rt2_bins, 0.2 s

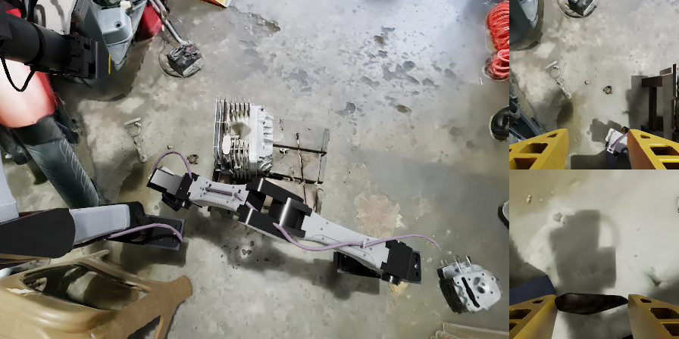R 131 285 188, 10 41 -91, 88 -45 -11, 47. L 279 359 640, 48 1 -88, -1 -100 -2, 40. Camera -14 9 1054, 29 4 -96, 13 -99 0

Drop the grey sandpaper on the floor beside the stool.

0 128 128 128 129 127 128 131 128 128 128 128 128 128 146
